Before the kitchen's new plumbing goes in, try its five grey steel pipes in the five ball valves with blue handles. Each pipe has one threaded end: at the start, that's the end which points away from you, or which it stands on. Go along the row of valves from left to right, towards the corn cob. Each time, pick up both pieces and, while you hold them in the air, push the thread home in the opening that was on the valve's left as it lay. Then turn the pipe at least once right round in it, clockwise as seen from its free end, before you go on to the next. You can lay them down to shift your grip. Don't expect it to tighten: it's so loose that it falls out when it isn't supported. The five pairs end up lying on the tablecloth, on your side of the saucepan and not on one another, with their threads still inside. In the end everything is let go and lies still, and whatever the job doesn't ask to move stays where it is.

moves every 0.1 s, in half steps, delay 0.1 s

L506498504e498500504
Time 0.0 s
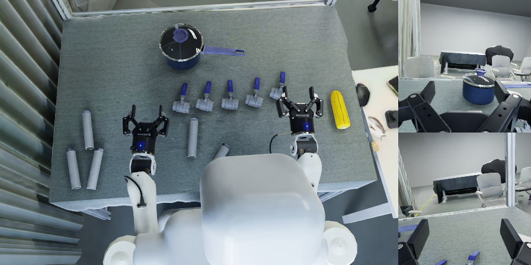C571 R577766388496492600599513504089e573768266 L452771373505492600400508506089e458770253

L523494518498506496500e493498516
L548488533497512492500e486498531
L571484547495516490500e479494545
L591486552491520489500e474490558
L605492553486524493500e470486568
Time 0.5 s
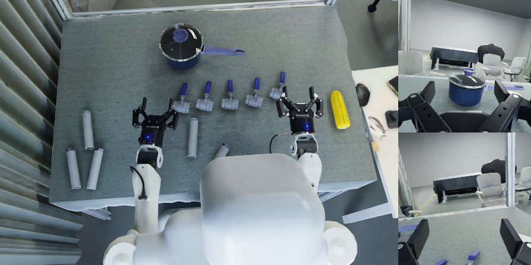C571 R577766388496492600599513504089e573768266 L466770381515497599403517515089e454768261

L613502549480526497500e465480576
L612516539474526500500e461472580
L602534529468526506500e461466582
L583554517463524514500e461460582
L554566505461518522500e459454578
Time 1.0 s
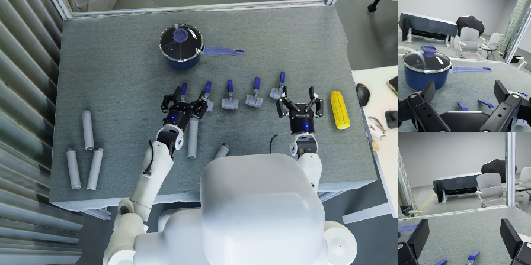C571 R577766388496492600599513504089e573768266 L493779389536525590408524531089e446761279

L520578497458512527500e459450572
L486582493460506532500e462446568
L456576491462500534500e464446560
L437568490466494534500e469448550
L426554493470492530500e473452542
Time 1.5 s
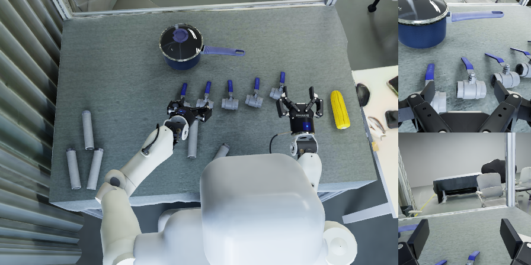C571 R577766388496492600599513504089e573768266 L488801385527565571404511526089e437750294

L426538493476492525500e478460531
L436522498485490519500e483470521
L460512497491494511500e491482513
L486502501e496492506
L496500502
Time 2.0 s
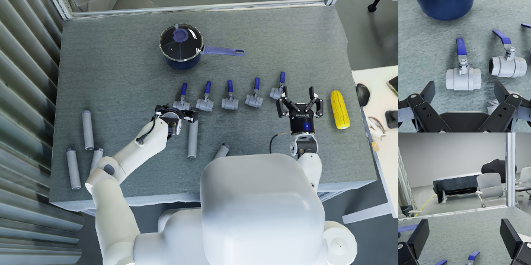C571 R577766388496492600599513504089e573768266 L476807384513577563402500520089e433743300

hold
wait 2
L501514508500500500490
L503528514500500500489
L507530514500500500493
L505516508
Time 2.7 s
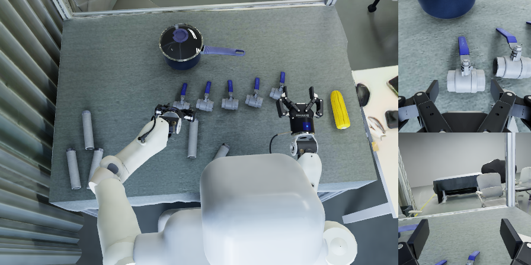C571 R577766388496492600599513504089e573768266 L476811386512577563402500520079e436744301

L504512506
L501514508
L503514508
L503512508
L504508506
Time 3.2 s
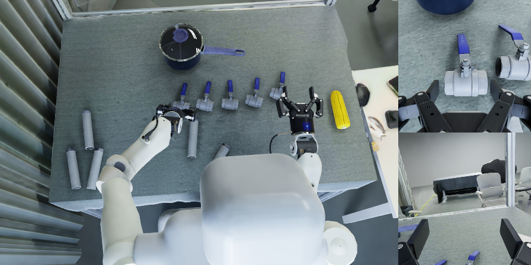C571 R577766388496492600599513504089e573768266 L476815387512577563402500520079e440744302

L504508506
L503510508
L504508506
L502502502500500500460
L502498502500500500460
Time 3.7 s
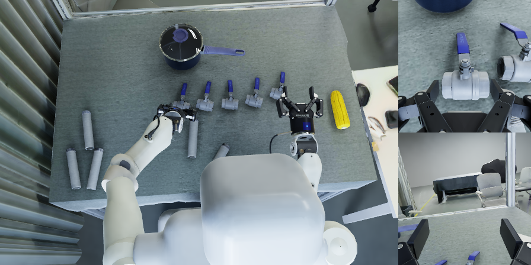C571 R577766388496492600599513504089e573768266 L477817389512577563402500520067e443745302

L502498502500500500460
L500498502500500500460
L500498500500500500460
L500500500500500500460
hold
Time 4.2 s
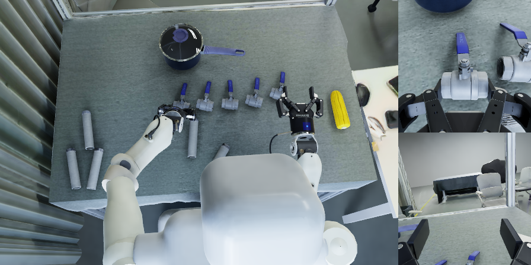C571 R577766388496492600599513504089e573768266 L477817389512577562402499520064e441744302

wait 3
L500472498
L500444494
L505432492506506498490
L513432487508512497490
L524444475506514496490
L534452472506512496490
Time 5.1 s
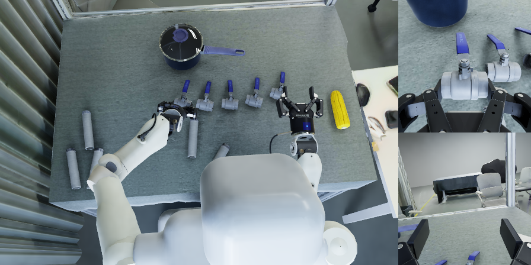C571 R577766388496492600599513504089e573768266 L480802385518575564404501526064e433742301

L544466465504512498490
L551476461504512498490
L555484461504510498490
L557490462504508498490
L563496462502508498490
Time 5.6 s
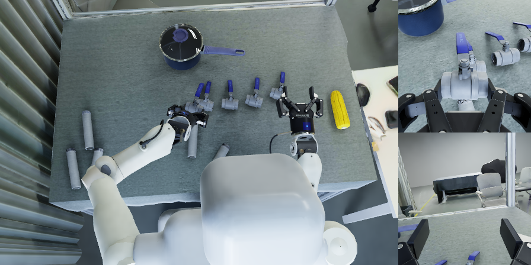C571 R577766388496492600599513504089e573768266 L493796376525572565406501535064e432742300

L563500462502508500490
L564504466502508500490
L564510466500508498490
L564514468500506498490
L564516470500506500490
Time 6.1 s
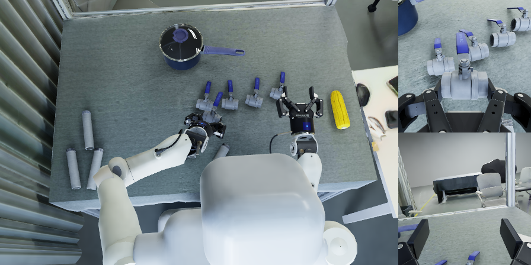C571 R577766388496492600599513504089e573768266 L509798367529571564409501540064e439745300

L564522472
L562526474498504502490
L560536474496504502490
L551536479496504502490e553524483
L533526486e535520484
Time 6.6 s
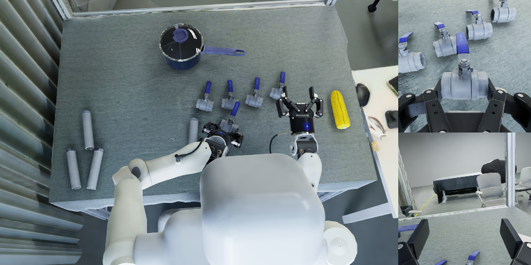C571 R577766388496492600599513504089e573768266 L523805362530573561410500544064e451749300

L521528489496500502490
L514530495496498504490
L515530491494500504490
L512524493494500504490
L508516497
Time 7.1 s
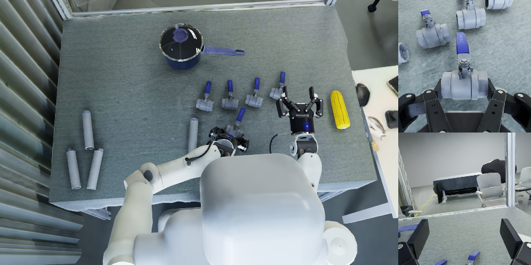C571 R577766388496492600599513504089e573768266 L527812360527577558410499543064e457752298

L506512496
L504514498
L502516498
L502514498
L502514498
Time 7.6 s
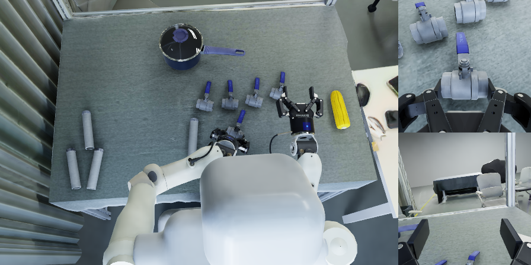C571 R577766388496492600599513504089e573768266 L527816360527577558410499544064e460752297

L502510498
L502504498
hold
hold
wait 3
L500500500500500500514
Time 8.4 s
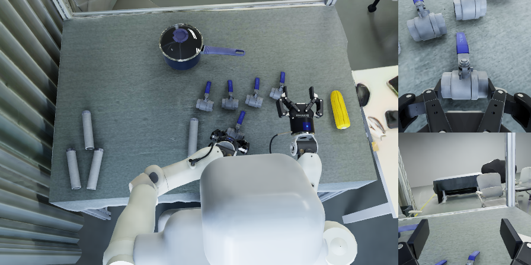C571 R577766388496492600599513504089e573768266 L527817360527577557410499543064e461753296

L500500500500500500514
L500500500500500500513
hold
hold
hold
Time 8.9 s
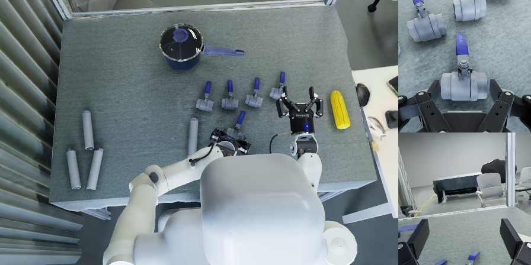C571 R577766388496492600599513504089e573768266 L527817360527577558410500543077e459752297

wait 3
L497476490
L491452481
L489440483502502498500
L487438483502502496500
L479444477506504492477
L474448470509506489477
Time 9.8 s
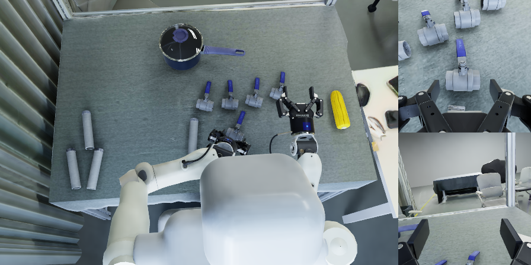C571 R577766388496492600599513504089e573768266 L525802354531575558411502545070e450751296

L465466458507506488485e435520458
L461476451505504488500e435526444
L456494443501502488500
L455498445505502488500
L455506445505502490500
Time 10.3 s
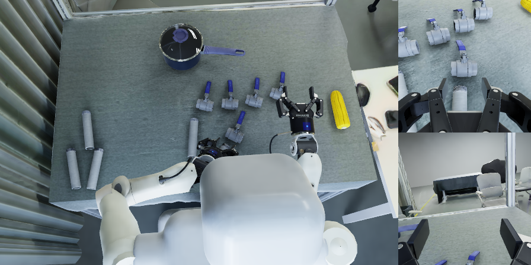C571 R577766388496492600599513504089e573768266 L516796342542567561414508550055e435754286

L458514443505502492500
L474512466e473516446
L478520471500500496500e483518445
L480520471502498494500
L476524466502498496500
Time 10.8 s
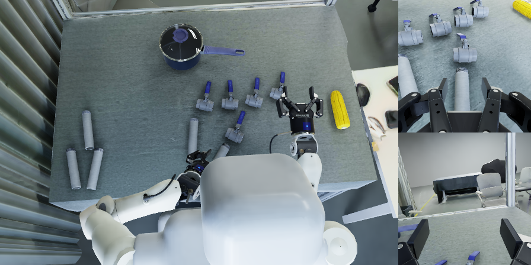C571 R577766388496492600599513504089e573768266 L509799333546562563415511551055e426757274

L487514479
L491518485502498498500
L493518492
L491522489502498498500
L493516492e502508472
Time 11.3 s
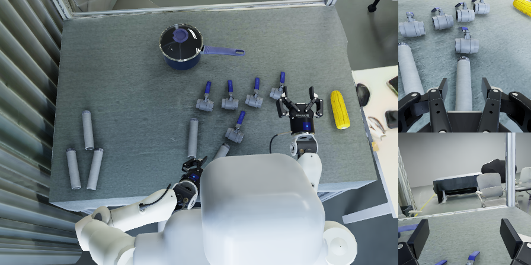C571 R577766388496492600599513504089e573768266 L507803330547559566414511550055e424758267

L495516492e502508474
L495516492500498498500
L496512494502498496500
L494514494
L496508496
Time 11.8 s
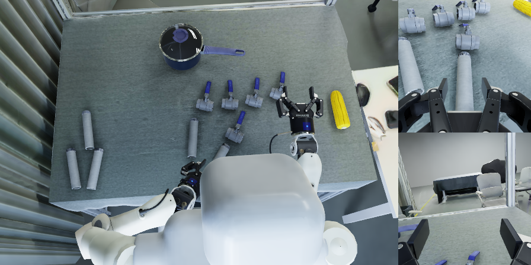C571 R577766388496492600599513504089e573768266 L506806328547557567414512550055e424759263

L498504498
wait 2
R500498500e500500500
R496494502502498502500e502500502
R492488503504498506500e502500504
R488482505505496508500e504498504
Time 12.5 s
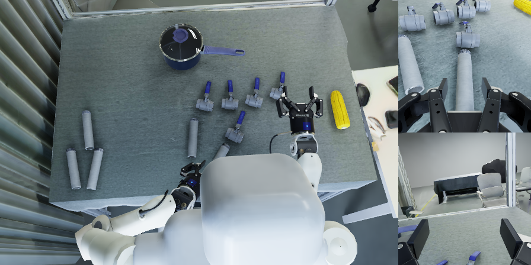C571 R576765388496492600599515505089e573768267 L505807328547558567414512550055e424759262

R486476505507496510500e506498506
R484470507509494515500e507498508
R479466509511492517500e507498510
R479462509511492519500e509496513
R476460506511492521500e509496513
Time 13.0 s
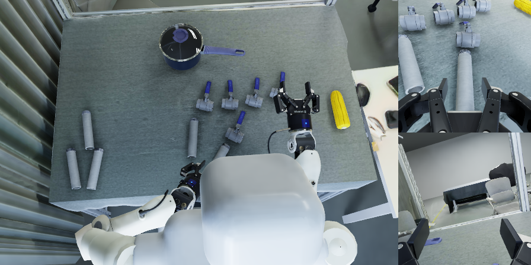C571 R572758389492483598595529512089e575767269 L505807328547558567414512550055e424759262

R476456506513490523500e511496513
R476454506512488527500e511496515
R476454506512488529500e513494517
R474454506512488529500e513494517
R476456506510488531500e513494519
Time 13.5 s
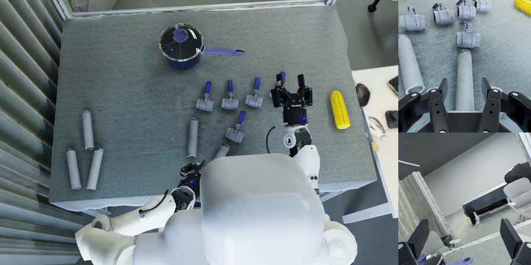C571 R566747391489470595583550525089e577766272 L505807328547558567414512550055e424759262

R478458507508488533500e515492519
R478460507506488534500e515492519
R478462505504488534500e515492519
R478466505504486536500e517490519
R480472507502486536500e517490521
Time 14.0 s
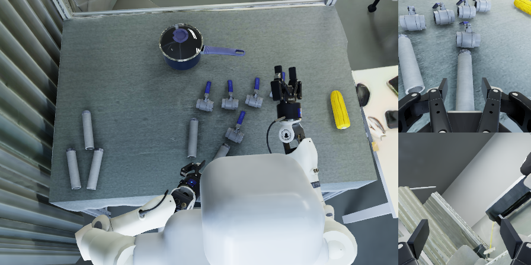C571 R561738392490462592558573536089e581764277 L505807328547558567414512550055e424759262

R479480509498486536500e517490521
R481486509494486538500e517488521
R481492511492486538500e517488521
R479498511490488535500e517488521
R477506511486488535500e519486521
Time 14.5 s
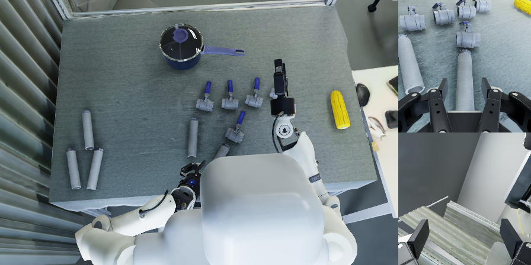C571 R556736395492466594524590535089e585761282 L505807328547558567414512550055e424759262

R477514511482488535500e519486519
R477520511480488533500e519486519
R475528508478488531500e519484519
R474536506474490530500e519484519
R472542504470490528500e519484519
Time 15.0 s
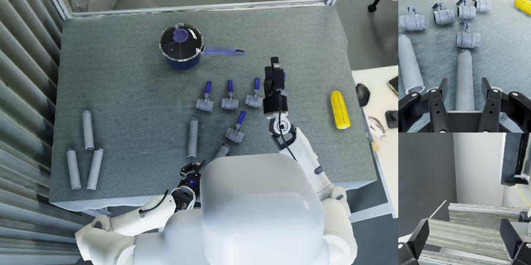C571 R550744397491484598490598516089e590758286 L505807328547558567414512550055e424759262

R470546500468490526500e519484517
R472552496468490524500e519484517
R472558492467490522500e517482517
R475562488465492518500e517482515
R475562482463494516500e517482515
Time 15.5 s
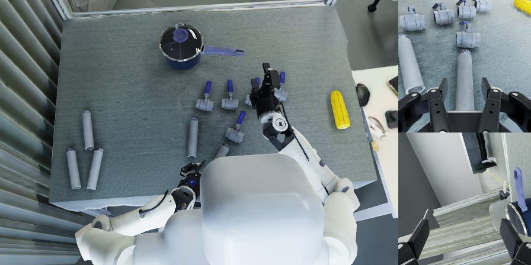C571 R543760396484513598468593482089e594754290 L505807328547558567414512550055e424759262

R475564476461494516500e517482515
R478566471461494514500e517482513
R480566467461494510500e515482513
R482566461461494508500e515482513
R487562457461496508500e515484511
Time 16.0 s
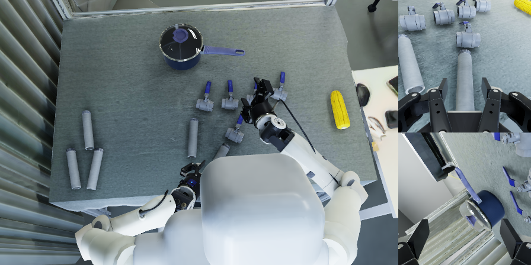C571 R537779387476545586458575449089e598750294 L505807328547558567414512550055e424759262

R489560453464498506500e515484509
R491556451464496504500e513484509
R495552450464496504500e513484509
R499546450468498502500e514484507
R499544448468498502500e512486507
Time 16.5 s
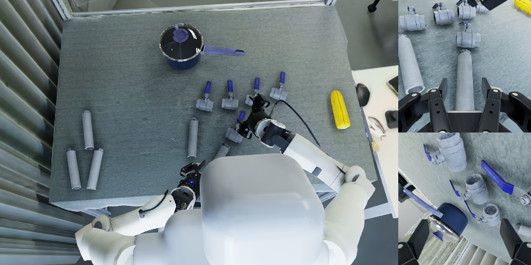C571 R535794373471570565457551426089e602746296 L505807328547558567414512550055e424759262

R499538448470498502500e512486507
R503532452472498500500e510488507
R505530454474500500500e510488505
R505526458478500499500e508490505
R504520462480498499500e508490505
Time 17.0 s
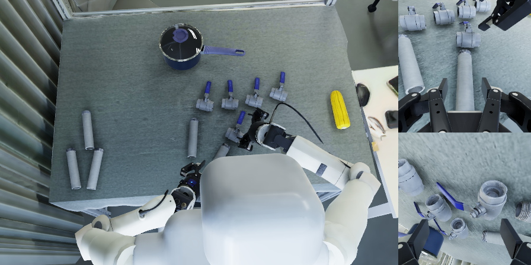C571 R535804360470584545457530415089e604743297 L505807328547558567414512550055e424759262

R504516466482498501500e506492504
R504512472486500499500e506494502
R503510478488500499500e504494502
R501506484492500499500e502496502
R505504492e502498500
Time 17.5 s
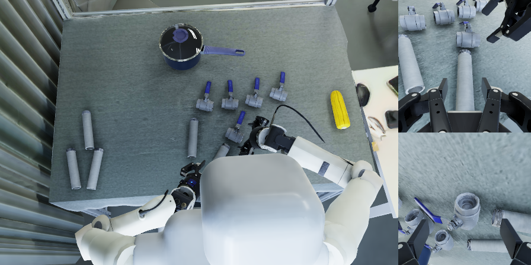C571 R536807353470589533457519412089e605741298 L505807328547558567414512550055e424759262

Re502498500
hold
hold
hold
hold
R494514506500500500462 L504516504
